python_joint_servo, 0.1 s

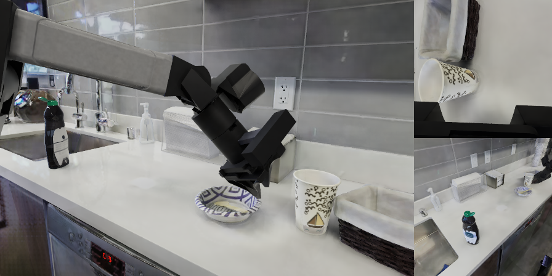R joints -21 109 96 -36 12 73, 476 -181 99, 51 -43 -74, -82 2 -57, 26. Camera 70 -452 304, 68 70 -22, 72 -69 2
arm.servo_j([-0.372, 1.903, 1.667, -0.634, 0.217, 1.281])
arm.gripper.move(0.026)

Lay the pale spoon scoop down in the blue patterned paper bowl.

arm.servo_j([-0.384, 1.752, 1.681, -0.817, 0.206, 1.269])
